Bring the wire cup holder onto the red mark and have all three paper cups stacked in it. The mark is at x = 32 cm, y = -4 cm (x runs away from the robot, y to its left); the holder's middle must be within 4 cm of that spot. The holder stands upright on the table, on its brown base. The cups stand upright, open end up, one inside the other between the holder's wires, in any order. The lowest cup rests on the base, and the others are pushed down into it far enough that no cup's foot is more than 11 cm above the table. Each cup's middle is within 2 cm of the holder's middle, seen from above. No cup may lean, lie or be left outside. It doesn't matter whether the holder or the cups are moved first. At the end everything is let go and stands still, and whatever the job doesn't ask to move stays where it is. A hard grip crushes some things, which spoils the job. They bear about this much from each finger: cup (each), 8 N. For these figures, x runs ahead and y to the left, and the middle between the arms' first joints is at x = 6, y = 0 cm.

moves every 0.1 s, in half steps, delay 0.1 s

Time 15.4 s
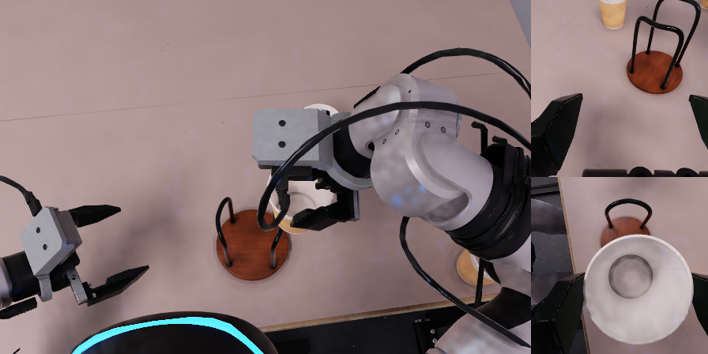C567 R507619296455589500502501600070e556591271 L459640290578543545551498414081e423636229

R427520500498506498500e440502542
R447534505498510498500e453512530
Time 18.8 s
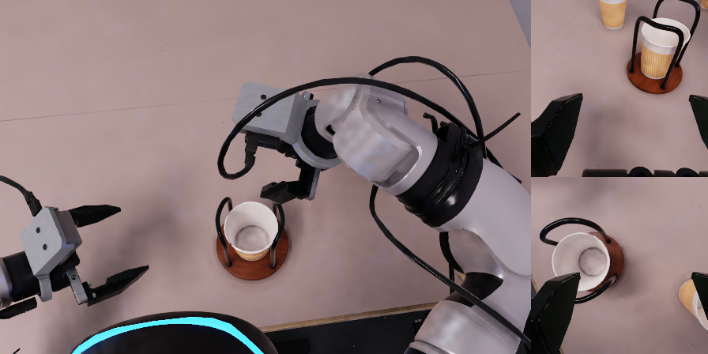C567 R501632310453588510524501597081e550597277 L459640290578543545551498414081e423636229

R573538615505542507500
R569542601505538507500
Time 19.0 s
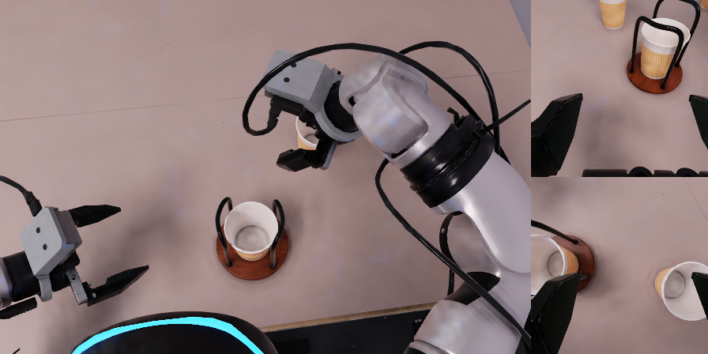C567 R509635323453586519540502592081e549598278 L459640290578543545551498414081e423636229

R551530572505528505500
R537520550504520503500
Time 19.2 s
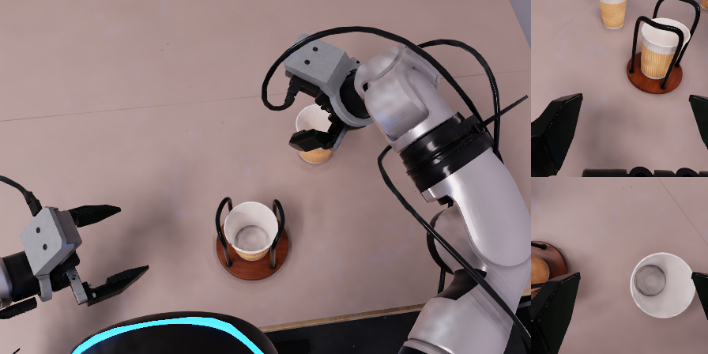C567 R514639331453585525549502587081e547600279 L459640290578543545551498414081e423636229

R523508525502512500500
R512502512502506500500
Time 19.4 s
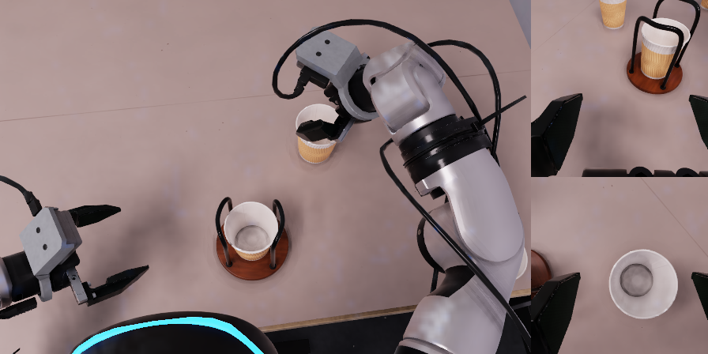C567 R517641335454585528554501584081e546601280 L459640290578543545551498414081e423636229

R505496505
R504496503
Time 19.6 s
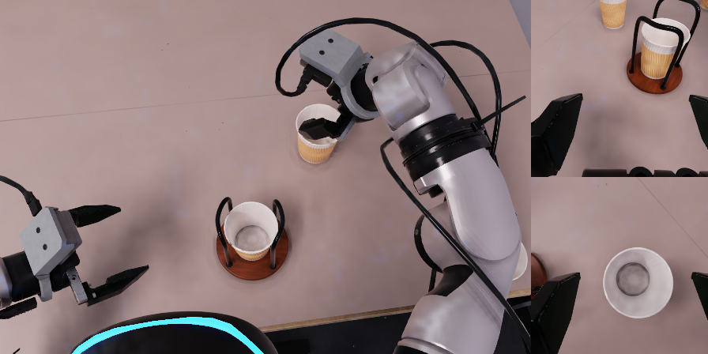C567 R517641336455585528554502584081e545601280 L459640290578543545551498414081e423636229

R504494503
R504494503
R502494502
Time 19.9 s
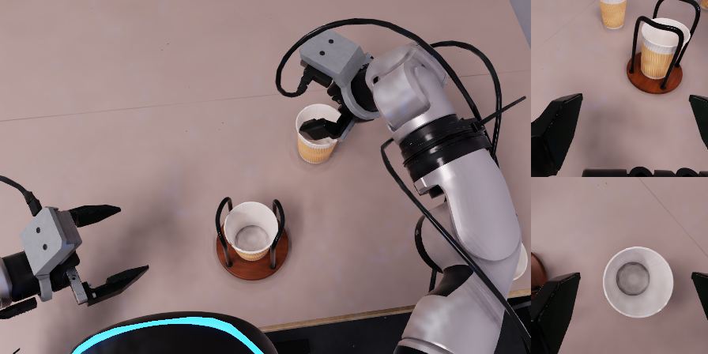C567 R518641336455585528554501584081e546601280 L459640290578543545551498414081e423636229

R500496502
R500496502
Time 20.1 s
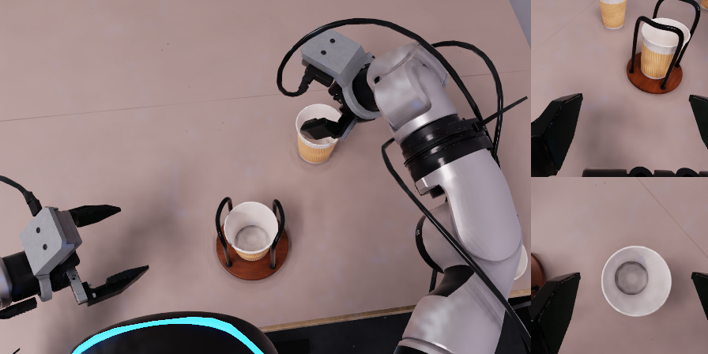C567 R518641336455585529555501584081e546601280 L459640290578543545551498414081e423636229

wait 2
R499514504
R499530506
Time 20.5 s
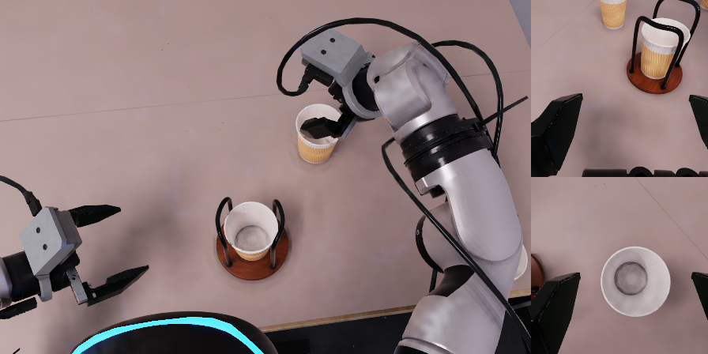C567 R518641336455584529555501584081e546601280 L459640290578543545551498414081e423636229

R499558506
R499578506
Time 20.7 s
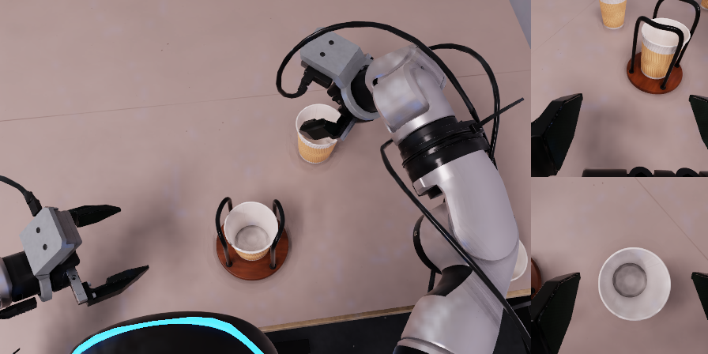C567 R518642336455584529555500584081e545602280 L459640290578543545551498414081e423636229

R499568504500500500495
R499552504500500500495
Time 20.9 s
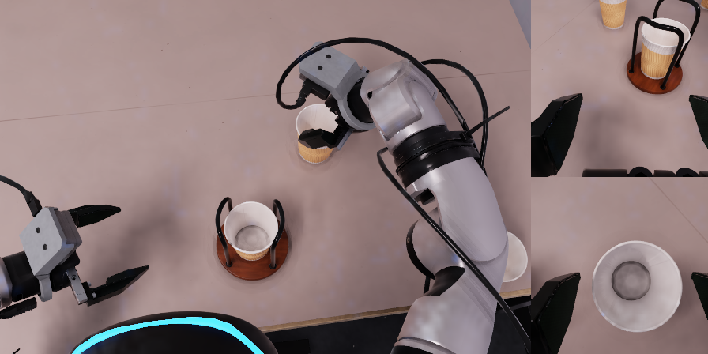C567 R518651337455584529555501583081e544606280 L459640290578543545551498414081e423636229

R500528502500500500495
R500516500500500500495
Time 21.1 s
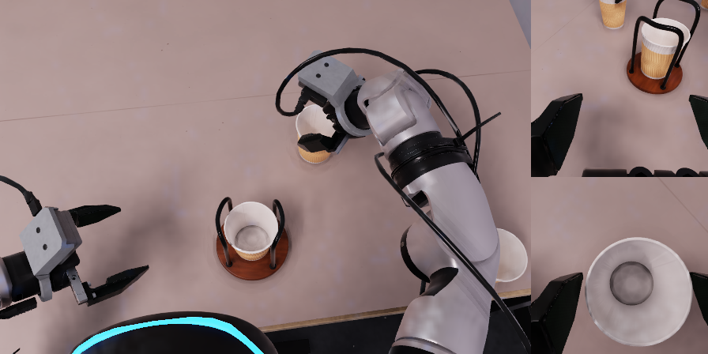C567 R518654337454584529555501583077e544608280 L459640290578543545551498414081e423636229

R502508498500500498495
R500506498498500498495
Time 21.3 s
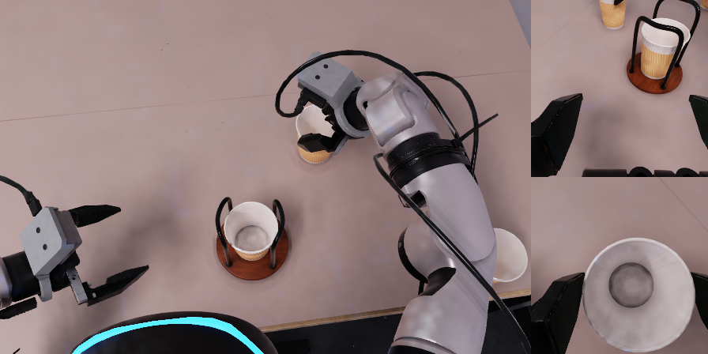C567 R518655337454584529555501583073e543609281 L459640290578543545551498414081e423636229

R501506496498498500495
R503506496498500500495
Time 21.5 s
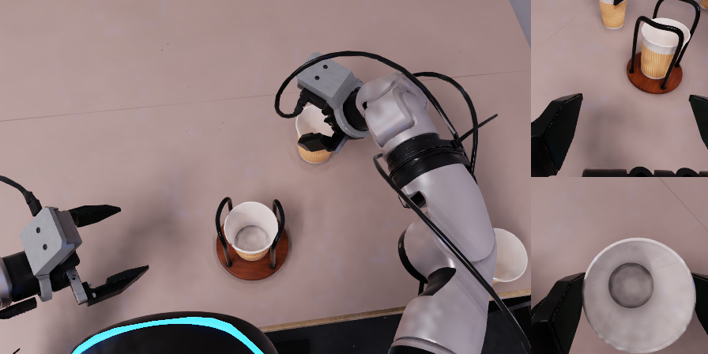C567 R517655337454584529555501583071e544609280 L459640290578543545551498414081e423636229

R500504498500498498495
R500506498
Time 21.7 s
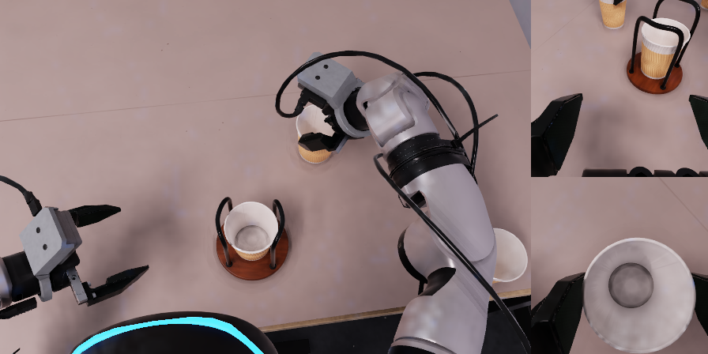C567 R518655337454584529555501583070e543609281 L459640290578543545551498414081e423636229

R502504498498500500508
R502504498
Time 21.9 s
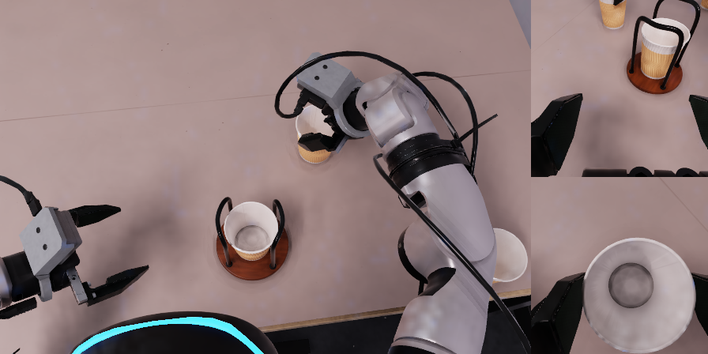C567 R517655337454584529555501584070e543609281 L459640290578543545551498414081e423636229

R502504498
R500504498
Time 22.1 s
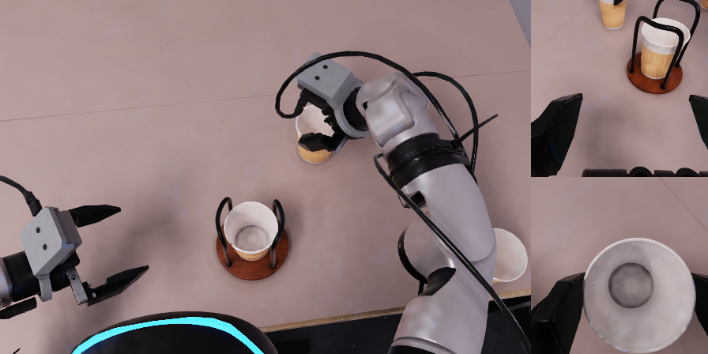C567 R517655337454584529555501584070e543609281 L459640290578543545551498414081e423636229

R500504498
R500504498
R500504498
hold
R500486498
R500470500
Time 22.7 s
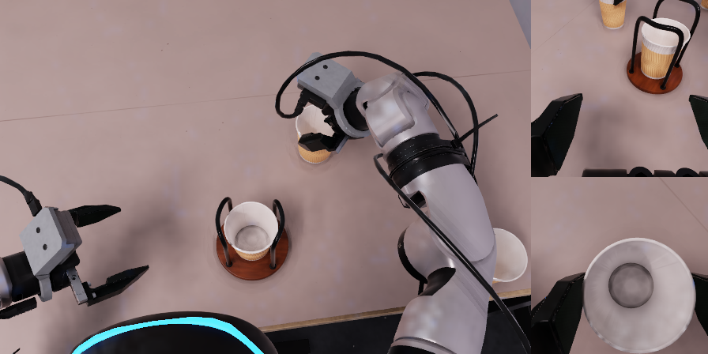C567 R517655337454584529555501584070e543609281 L459640290578543545551498414081e423636229

R498432486500494500500
R493394475504484501500
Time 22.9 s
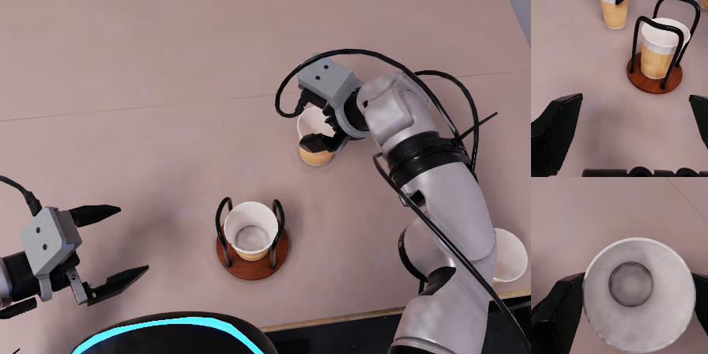C567 R518654336455585527555502583070e544607280 L459640290578543545551498414081e423636229

R481376435506466503500
R469382401501450504500
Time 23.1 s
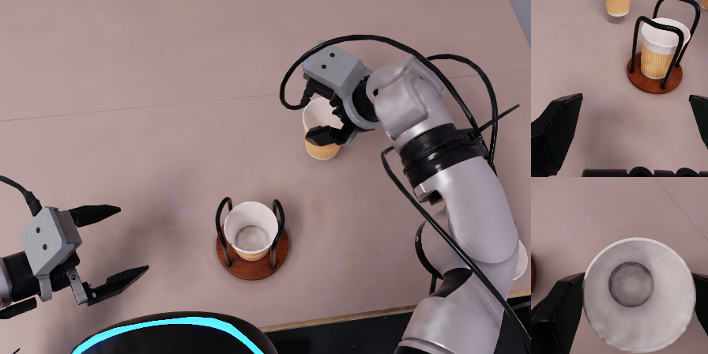C567 R519647335456586527553501585070e546604280 L459640290578543545551498414081e423636229

R461390373501440504500
R454392366503434505500
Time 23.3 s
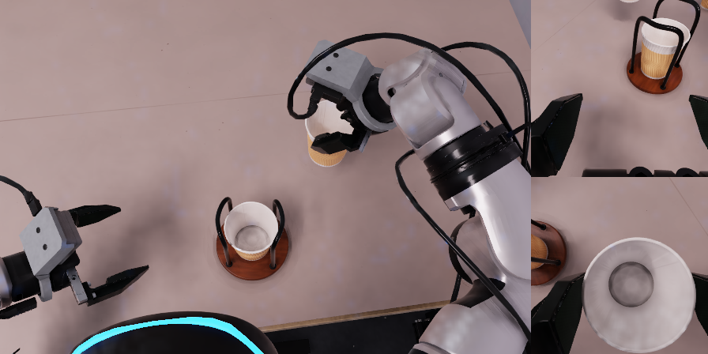C567 R519638328453586522543501590070e552599276 L459640290578543545551498414081e423636229

R460416367503438505500
R465436374501444504500
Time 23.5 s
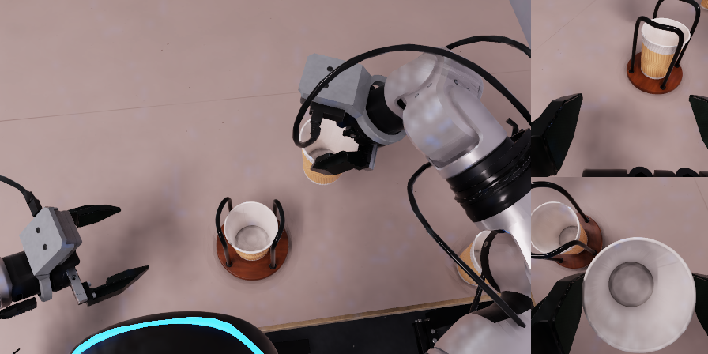C567 R516629316450586513526501596070e556594272 L459640290578543545551498414081e423636229

R473464405501458504500
R479476432503470505500
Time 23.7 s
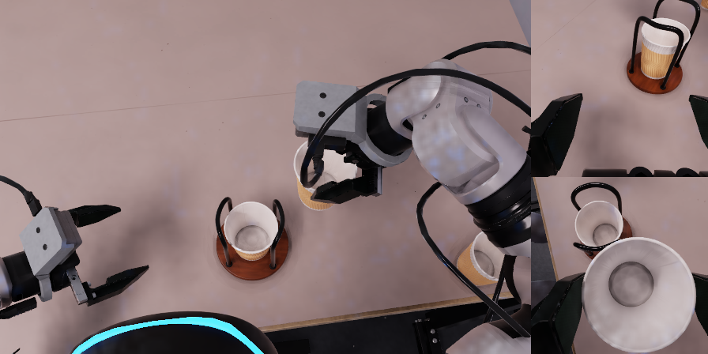C567 R514624305448585503510502599070e559592268 L459640290578543545551498414081e423636229

R487484466505484505500
R492488487504492503500
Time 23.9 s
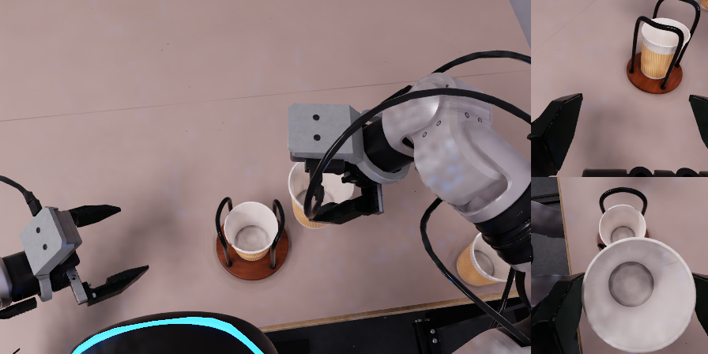C567 R512622298448585497500503600070e561591265 L459640290578543545551498414081e423636229

R494488499504496503500
R498490502
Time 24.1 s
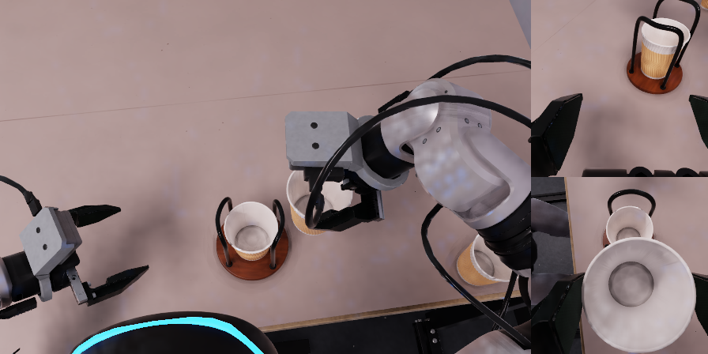C567 R511622296447585496498503600070e561590265 L459640290578543545551498414081e423636229

R498490502
R498490502
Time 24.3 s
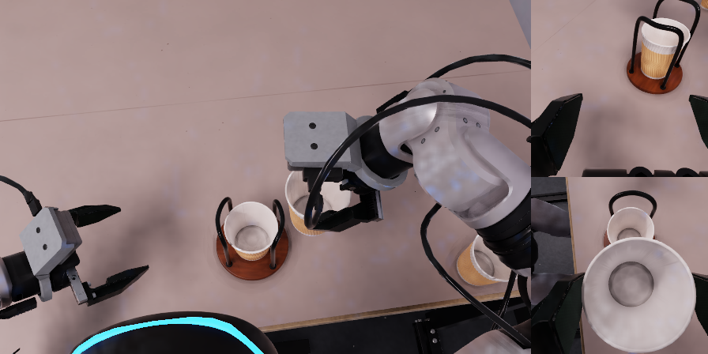C567 R511622296447585496497503600070e561590265 L459640290578543545551498414081e423636229

R497490504
R499492504
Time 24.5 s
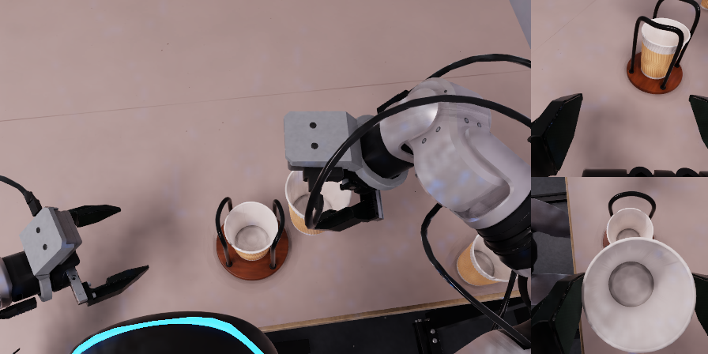C567 R511621296447585496497502600070e561590265 L459640290578543545551498414081e423636229

R500496502
hold
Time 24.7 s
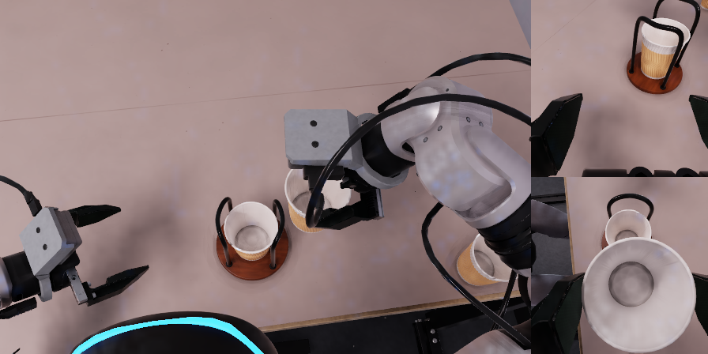C567 R511621297447585497497502600070e561590265 L459640290578543545551498414081e423636229

hold
hold
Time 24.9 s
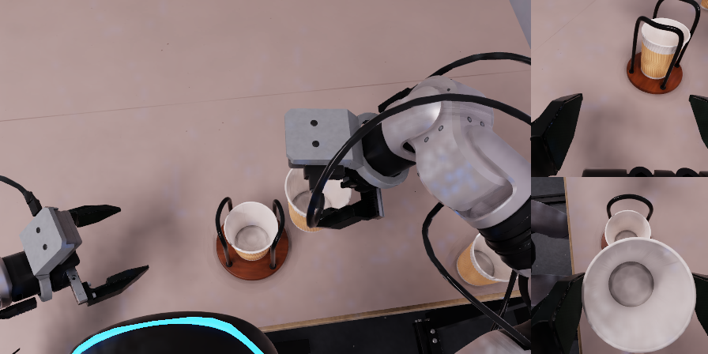C567 R511620297446584497497501600070e561590265 L459640290578543545551498414081e423636229

hold
R486500500
R472502498
R442502498
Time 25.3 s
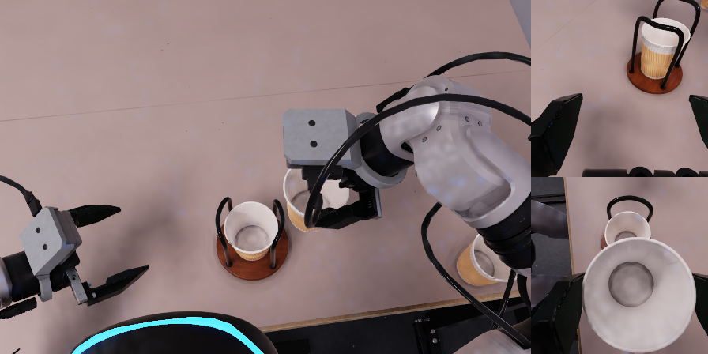C567 R510620297447584498497501600070e561590266 L459640290578543545551498414081e423636229

R422504495
R418512497
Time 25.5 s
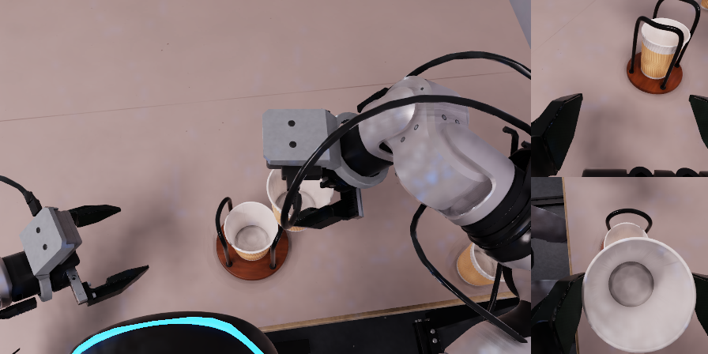C567 R504620297446584497496500600070e558591269 L459640290578543545551498414081e423636229

R428522498
R458534500
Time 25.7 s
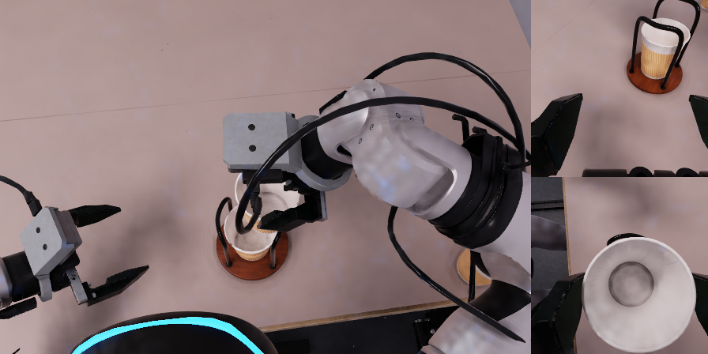C567 R496622296446584497495501600070e553592274 L459640290578543545551498414081e423636229

R484540502
R500554502
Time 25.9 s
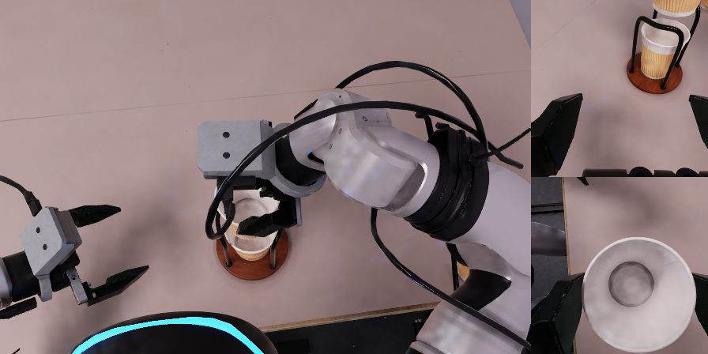C567 R492625296446584496496502600070e550594277 L459640290578543545551498414081e423636229

R498560500
R496562499
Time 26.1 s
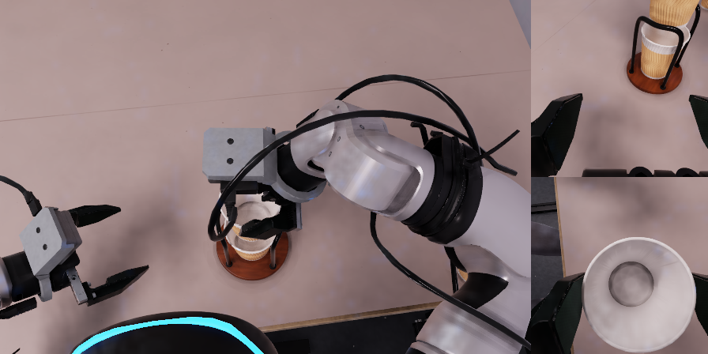C567 R493630296447585497498502600070e551597277 L459640290578543545551498414081e423636229

R494562499
R496556499
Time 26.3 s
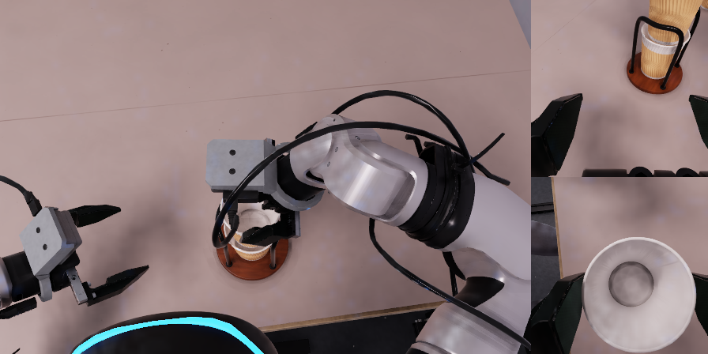C567 R493634296446584496498503600070e551599277 L459640290578543545551498414081e423636229

R496546499
R496526499
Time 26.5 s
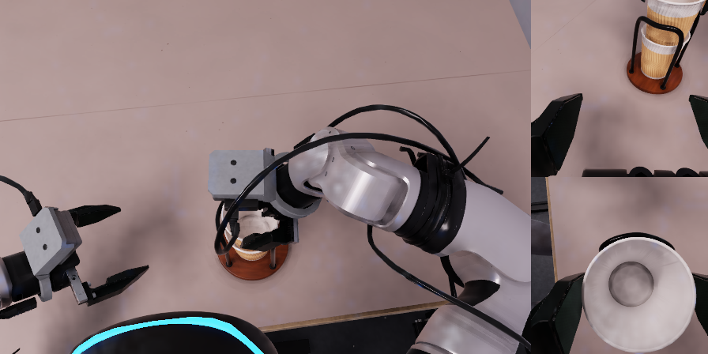C567 R493640296446584496498503600070e552603276 L459640290578543545551498414081e423636229

R496512499
R498504500502498500514
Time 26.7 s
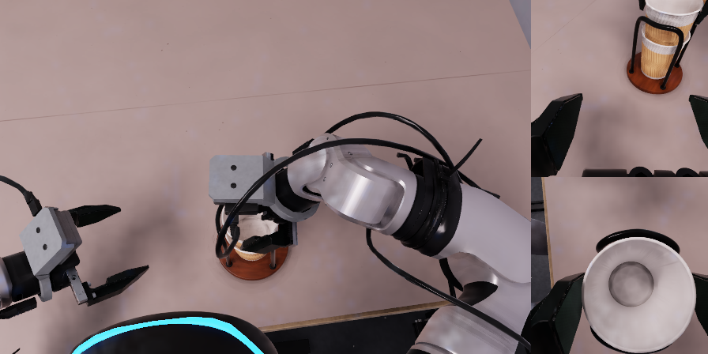C567 R492642296446584497498502600070e552604276 L459640290578543545551498414081e423636229

R498504498502498500512
R498504498502498500508
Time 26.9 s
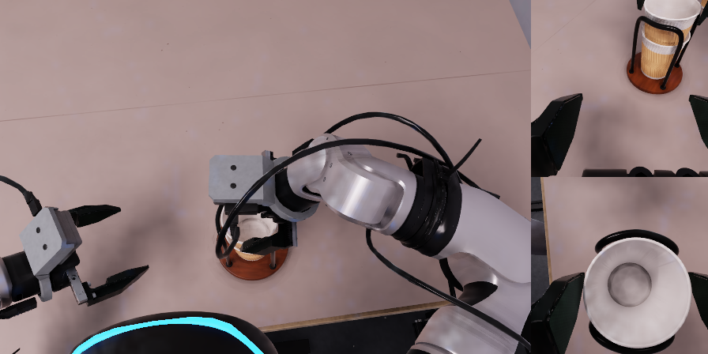C567 R492642296446584497498502600078e552604276 L459640290578543545551498414081e423636229

hold
hold
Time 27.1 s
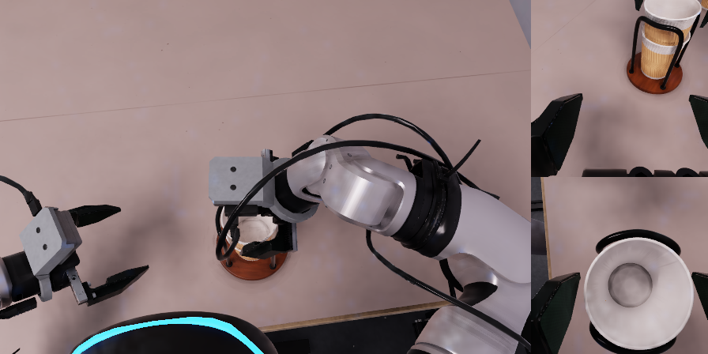C567 R492643296446584497497501600081e552605276 L459640290578543545551498414081e423636229

hold
hold
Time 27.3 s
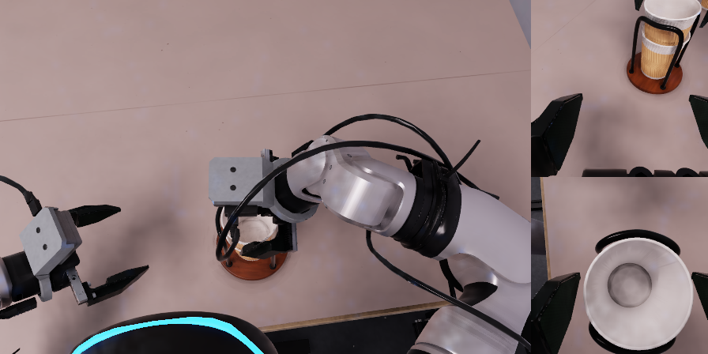C567 R492643296446584498497501600081e552605276 L459640290578543545551498414081e423636229

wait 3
R500486500
R500474500
R512444498500502500500
R525422497498506500500
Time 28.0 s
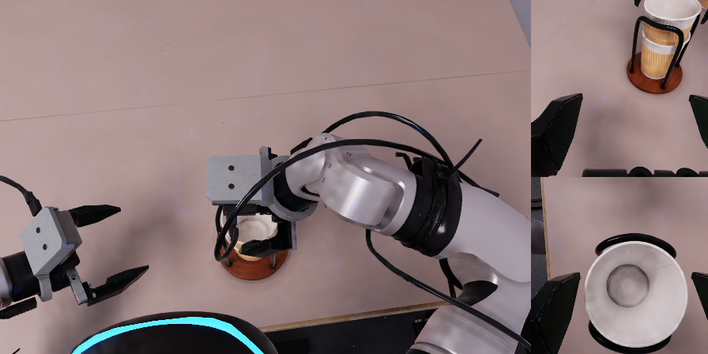C567 R492640296446584498497500600081e552603276 L459640290578543545551498414081e423636229

R574448490498514500500
R613484484496518501500
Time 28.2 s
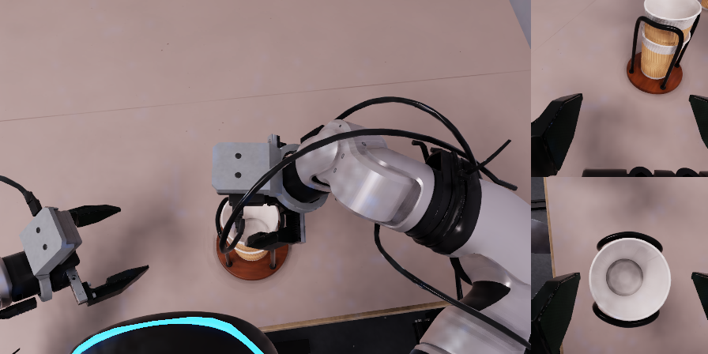C567 R494635297446584500498499600081e553600276 L459640290578543545551498414081e423636229

R636508479498520502500
R626504477501514504500
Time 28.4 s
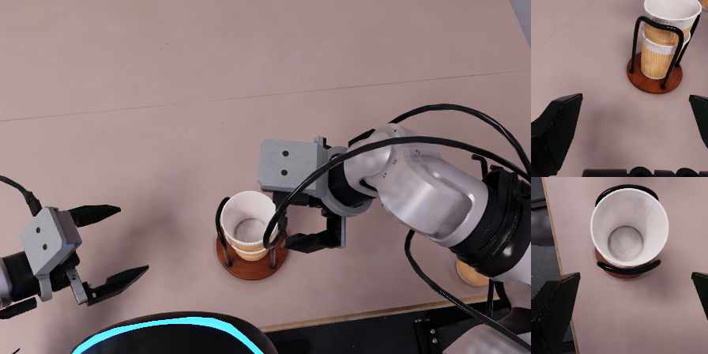C567 R506634296448585503507501600081e560598268 L459640290578543545551498414081e423636229

R624500481503512506500
R625498487505512509500
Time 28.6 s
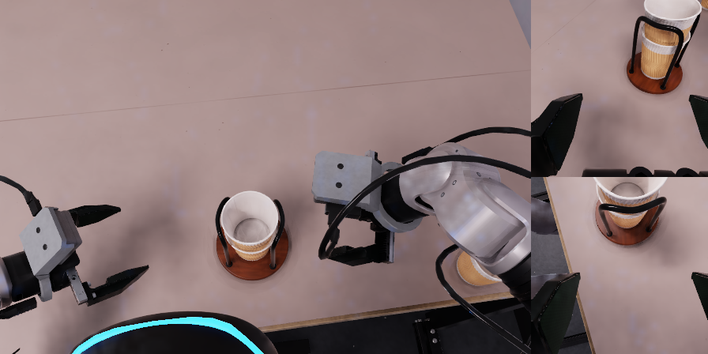C567 R522636293450586506516503599081e567591253 L459640290578543545551498414081e423636229

R624498493507514509500
R630504492505518509500
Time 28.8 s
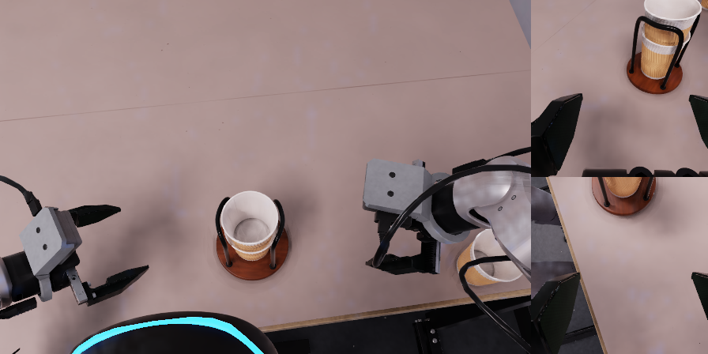C567 R534637291449586508520502598081e567584245 L459640290578543545551498414081e423636229

R641510489503522506500
R652514485502526502500
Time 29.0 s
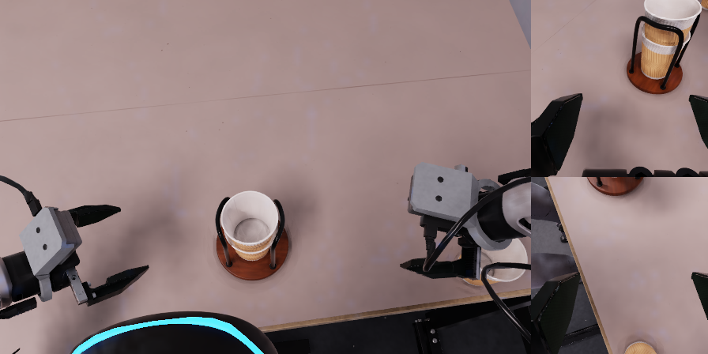C567 R542637291448585511522501597081e565581242 L459640290578543545551498414081e423636229

R643512486500526500500
R629512486500524498500
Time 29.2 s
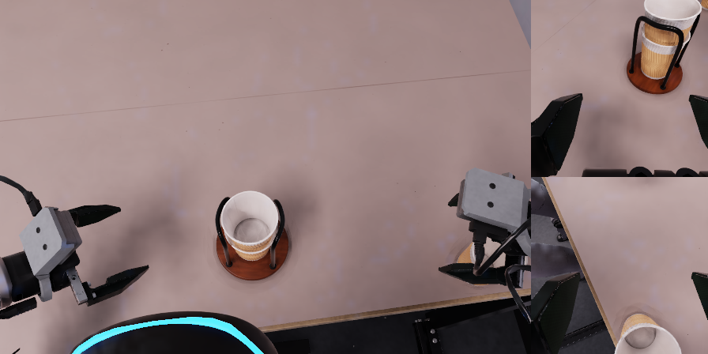C567 R557639290447583515530502595081e566582243 L459640290578543545551498414081e423636229

R598506490500518498500
R574500490501514496500
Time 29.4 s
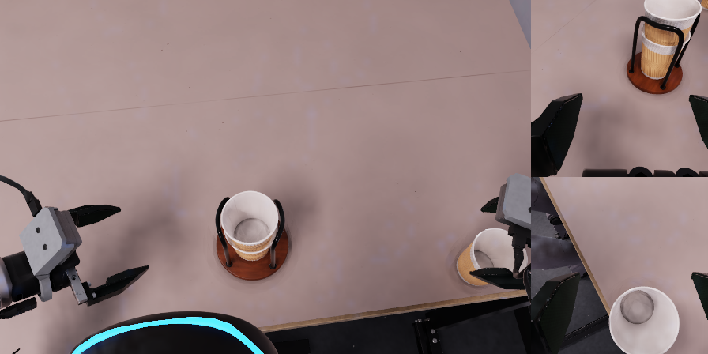C567 R566640289447583518535502594081e567585244 L459640290578543545551498414081e423636229

R544496492499510496500
R525496493499508496500
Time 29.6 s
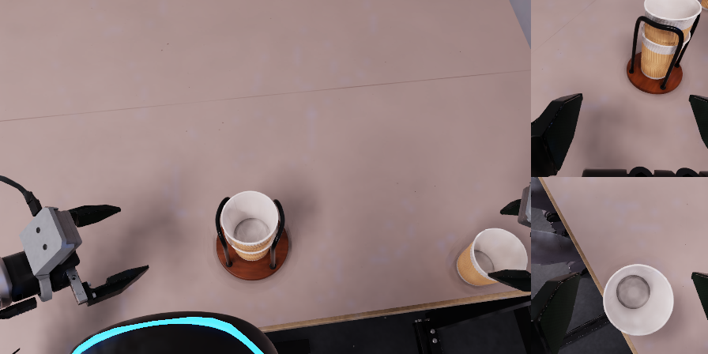C567 R571641288448583519537502593081e568587245 L459640290578543545551498414081e423636229

R515498494498506498500
R513498496498506498500
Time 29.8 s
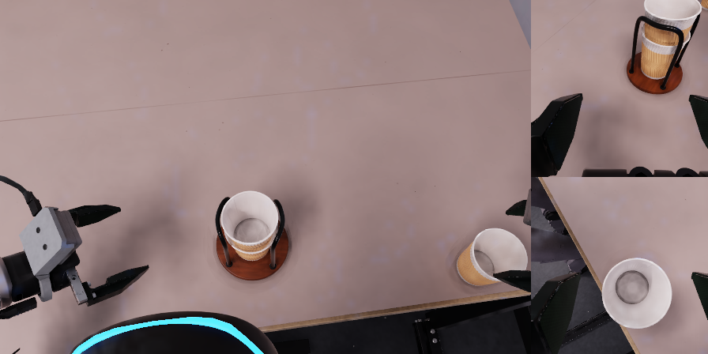C567 R572641288448583519537502593081e568588245 L459640290578543545551498414081e423636229

R513498496500506498500
R513498496
